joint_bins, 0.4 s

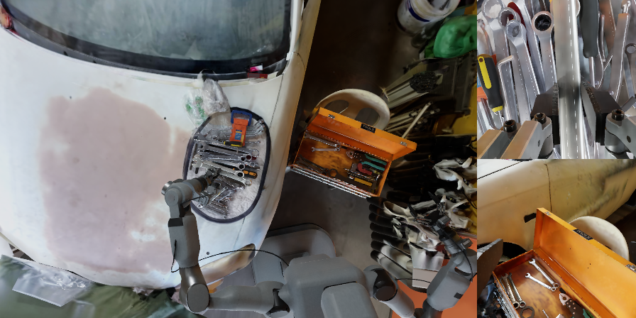R joints -124 55 121 119 66 -33 -56, 300 -457 132, 90 35 -26, 36 -93 -1, 100. L joints 101 33 -68 -70 -45 -39 76, 546 358 94, 25 -46 -85, -72 50 -48, 19. Camera 514 274 1492, 5 -1 -100, -16 -99 0

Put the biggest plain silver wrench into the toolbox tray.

128 128 128 128 128 128 128 255 128 128 128 127 128 128 128 0
